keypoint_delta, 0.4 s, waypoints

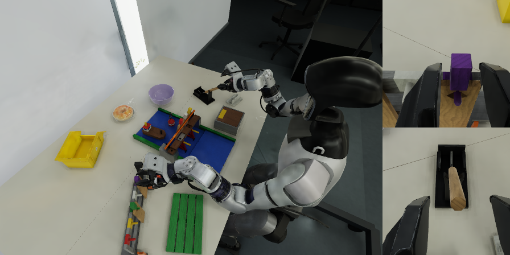R 143 549 714, -56 53 64, 75 -1 66, 42. L -161 562 263, -93 37 -1, -2 0 100, 26. Camera 701, 0 77 64, 100 0 0

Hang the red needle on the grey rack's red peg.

R500500500503500503497500497 L527496504500500504500500495
